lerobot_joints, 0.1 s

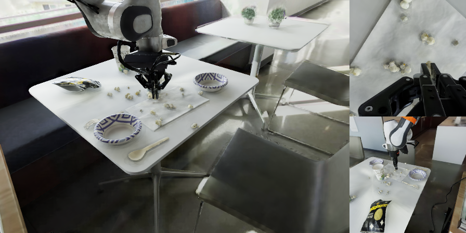R joints -2 33 10 -113 -12 146 -25, 611 76 61, 2 -2 -100, -64 77 -3, 9. Camera 218 -531 473, 51 64 -58, 78 -63 -2
{"j1.pos": -2.4, "j2.pos": 32.6, "j3.pos": 9.9, "j4.pos": -113.4, "j5.pos": -11.7, "j6.pos": 145.6, "j7.pos": -24.6, "grip.pos": 10}

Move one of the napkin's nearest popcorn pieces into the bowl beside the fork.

{"j1.pos": -3.6, "j2.pos": 31.7, "j3.pos": 11.2, "j4.pos": -114.2, "j5.pos": -10.1, "j6.pos": 144.3, "j7.pos": -25.9, "grip.pos": 9}
